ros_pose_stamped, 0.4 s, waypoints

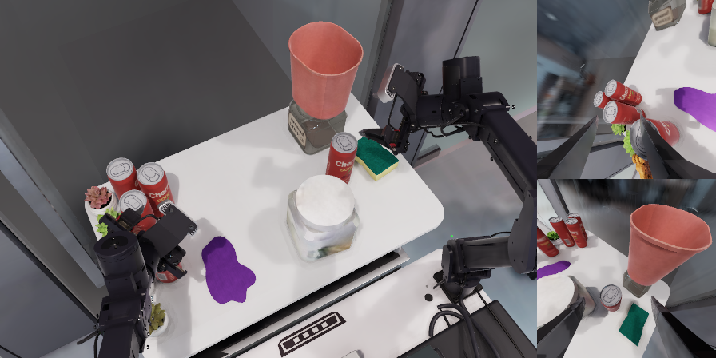R 321 -293 236, 69 50 -53, 64 -77 11, 87. L 329 174 193, 78 -41 -47, -62 -44 -65, 61. Camera -153 191 1035, 47 -25 -85, -47 -88 0
right_pose: {position: {x: 0.3211, y: -0.2931, z: 0.2356}, orientation: {x: -0.815, y: -0.321, z: -0.468, w: 0.120}}
right_gripper: {position: 0.0873}
left_pose: {position: {x: 0.3291, y: 0.1745, z: 0.1935}, orientation: {x: -0.682, y: 0.521, z: -0.506, w: 0.089}}
left_gripper: {position: 0.0613}

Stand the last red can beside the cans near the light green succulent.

right_pose: {position: {x: 0.3171, y: -0.2900, z: 0.2222}, orientation: {x: -0.799, y: -0.425, z: -0.388, w: 0.175}}
left_pose: {position: {x: 0.3067, y: 0.2126, z: 0.2054}, orientation: {x: -0.631, y: 0.546, z: -0.512, w: 0.205}}
left_gripper: {position: 0.0527}
